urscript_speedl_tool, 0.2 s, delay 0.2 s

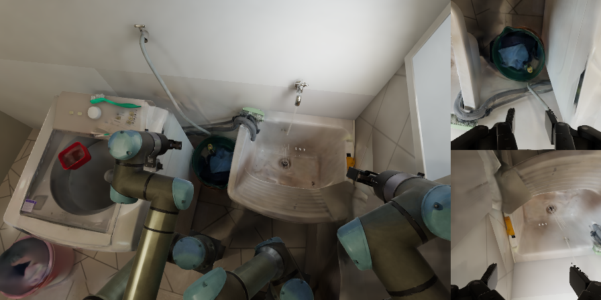R 336 648 180, 13 89 45, -94 -3 33, 87. L -280 784 367, 8 90 42, -99 2 15, 39. Camera 1525, -9 92 39, 100 10 0

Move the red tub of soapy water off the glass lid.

speedl(in_tool([-0.120, 0.011, -0.215, 0.00, 0.00, 0.00]), a=5) # right
rq_move(0) # right
speedl(in_tool([-0.005, 0.300, 0.051, -0.18, 0.22, -0.48]), a=5) # left
rq_move(140) # left
